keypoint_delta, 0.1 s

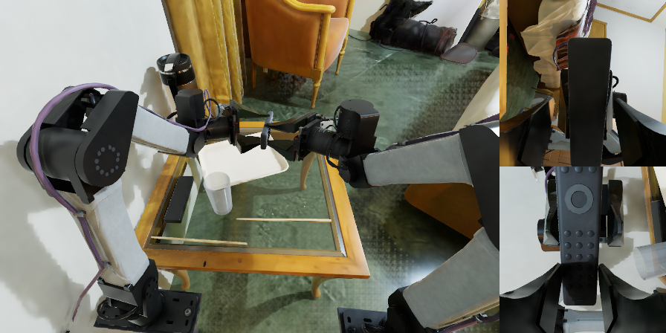R 35 348 436, -79 12 61, -5 97 -25, 40. L 17 364 482, 95 12 30, 5 -97 26, 65. Camera 567, -4 73 69, 100 5 0

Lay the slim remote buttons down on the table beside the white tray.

R500500500499517496501483504 L502497501498494505499503506
